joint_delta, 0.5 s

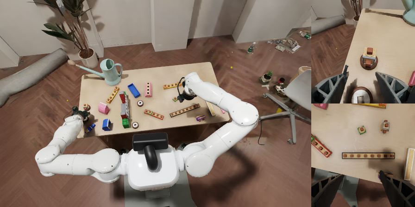R joints 43 -37 -47 -104 151 59 -40, 422 -244 251, 13 4 -99, 30 -95 0, 60. L joints 22 -6 13 -86 -99 7 11, 469 525 84, 70 13 -70, 19 -98 0, 46. Camera -138 -21 1304, 46 -1 -89, -6 -100 -2

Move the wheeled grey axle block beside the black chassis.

R500500500500500500500501 L528519521456473446547526
